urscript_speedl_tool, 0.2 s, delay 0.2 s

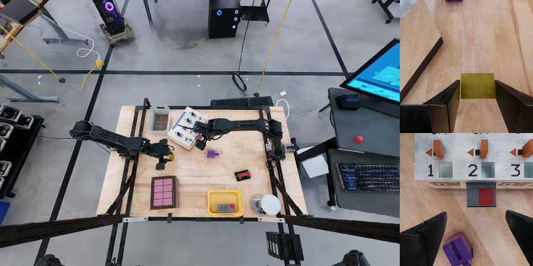R 21 931 376, -31 94 16, 47 0 88, 67. L -171 977 269, 60 80 -1, -2 0 -100, 35. Camera 1054, 0 91 40, 100 0 0

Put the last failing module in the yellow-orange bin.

speedl(in_tool([0.001, 0.000, -0.006, -0.01, 0.00, -0.01]), a=5) # right
rq_move(38) # right
speedl(in_tool([0.000, 0.000, 0.000, 0.00, 0.00, 0.00]), a=5) # left
rq_move(189) # left
